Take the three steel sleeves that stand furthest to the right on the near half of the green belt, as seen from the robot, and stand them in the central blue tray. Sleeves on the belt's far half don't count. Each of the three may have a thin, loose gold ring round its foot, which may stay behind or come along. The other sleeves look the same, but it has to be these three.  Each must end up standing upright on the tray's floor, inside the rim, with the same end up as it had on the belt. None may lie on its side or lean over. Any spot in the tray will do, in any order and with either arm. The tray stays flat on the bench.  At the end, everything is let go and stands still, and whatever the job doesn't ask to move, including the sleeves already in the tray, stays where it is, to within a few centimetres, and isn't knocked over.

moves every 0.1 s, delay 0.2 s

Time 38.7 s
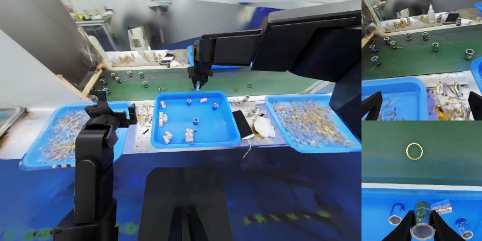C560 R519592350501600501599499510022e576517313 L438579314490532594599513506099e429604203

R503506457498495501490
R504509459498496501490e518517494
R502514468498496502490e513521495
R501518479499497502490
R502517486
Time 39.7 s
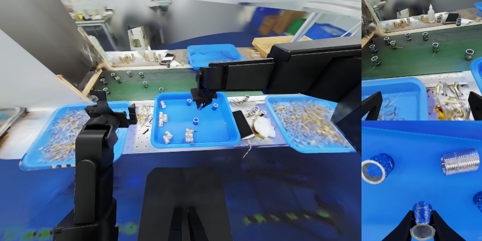C560 R522602328499600500599501516022e586528310 L438579314490532594599513506099e429604203

R503508498
R503508499
R502508500
R503506500
R503503501
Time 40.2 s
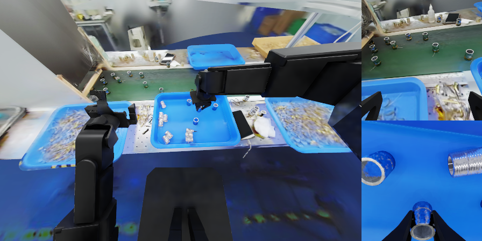C560 R521605327498600500598501518022e586530309 L438579314490532594599513506099e429604203

R503501502
R503500502
R503500502
R502500502
R502500502
R502499501
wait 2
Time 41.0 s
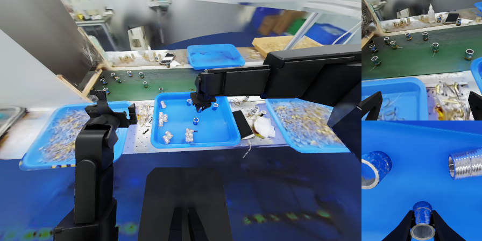C560 R521607327499600500598501518022e586531309 L438579314490532594599513506099e429604203

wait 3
R500502499
R500503499
R500502500500500500521
R500502500500500500521
R500502500500500500516
hold
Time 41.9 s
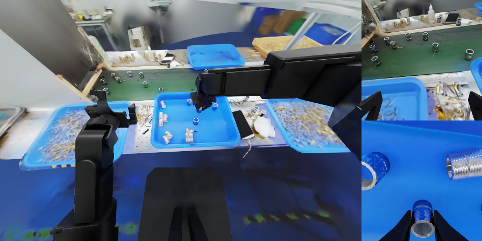C560 R522607328499600500598501518033e586531309 L438579314490532594599513506099e429604203

hold
hold
hold
R500487500
R500473500
R502458501
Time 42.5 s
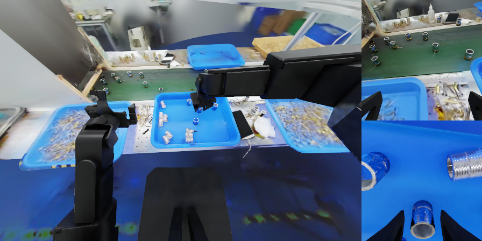C560 R522607327499600500598501518041e586530309 L438579314490532594599513506099e429604203

R504449502
R508455499
R511462498
R507477497
R501488497
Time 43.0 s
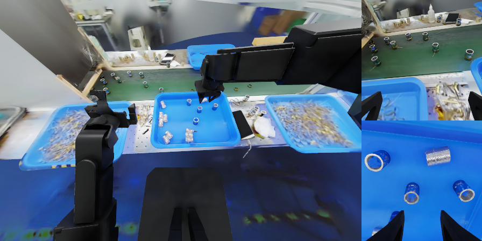C560 R526591329501600501599499516041e590520309 L438579314490532594599513506099e429604203

R495496495
R495496494
R495496494
R496497497
R497497499
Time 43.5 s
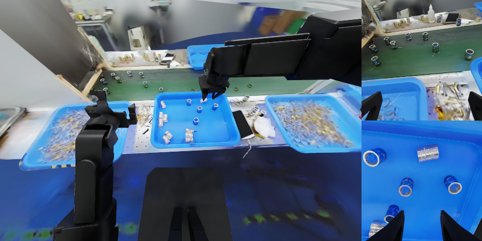C560 R528587329501600501599499516041e592516308 L438579314490532594599513506099e429604203

R498498500
R499498500
hold
hold
hold
hold
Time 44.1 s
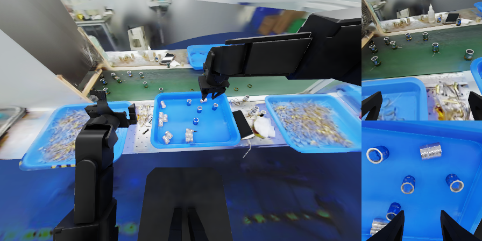C560 R528587329500600501599500517041e592516308 L438579314490532594599513506099e429604203

hold
hold
hold
hold
hold
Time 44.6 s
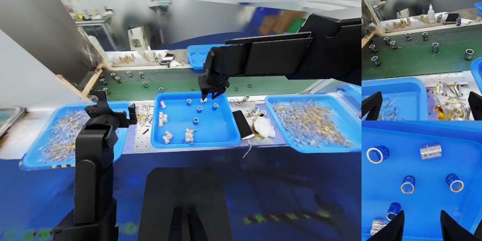C560 R528587329500600501599500517041e592516308 L438579314490532594599513506099e429604203

hold
hold
hold
hold
hold
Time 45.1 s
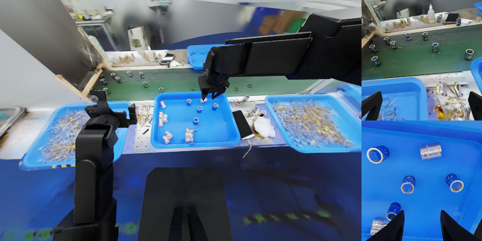C560 R528587329500600501599500517041e592516308 L438579314490532594599513506099e429604203

done
